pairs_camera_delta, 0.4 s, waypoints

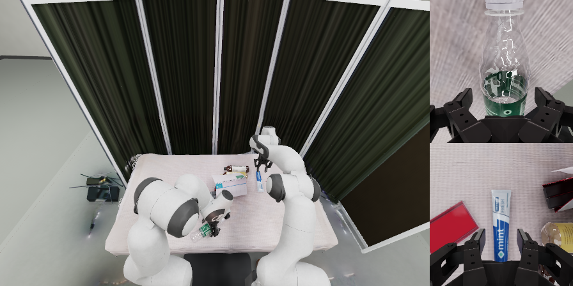R 341 197 1274, -3 91 40, -100 -4 0, 44. L -47 520 1066, -34 78 52, 54 62 -57, 85. Camera 1163, 2 -70 -72

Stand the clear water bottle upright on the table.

R: position x=+0 y=+0 z=+0 rotation rx=-0.3 ry=-0.2 rz=-0.6 grip=-1 | L: position x=+3 y=+7 z=+7 rotation rx=-0.5 ry=+0.3 rz=-1.3
